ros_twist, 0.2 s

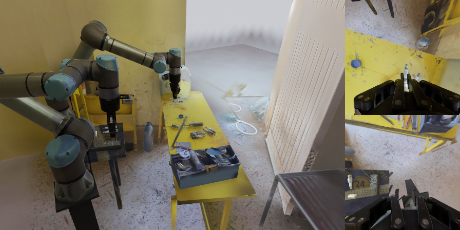R 195 -263 192, -6 1 -100, -22 -98 1, 36. L 714 141 68, 0 0 -100, 9 100 0, 10. Camera 66 -1050 728, 40 76 -51, 88 -47 0

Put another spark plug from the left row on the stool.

right_twist: {linear: {x: 0.000, y: 0.000, z: 0.000}, angular: {x: 0.00, y: 0.00, z: 0.00}}
right_gripper: {position: 0.036}
left_twist: {linear: {x: -0.287, y: -0.077, z: 0.003}, angular: {x: 0.00, y: 0.01, z: -0.03}}
left_gripper: {position: 0.000}
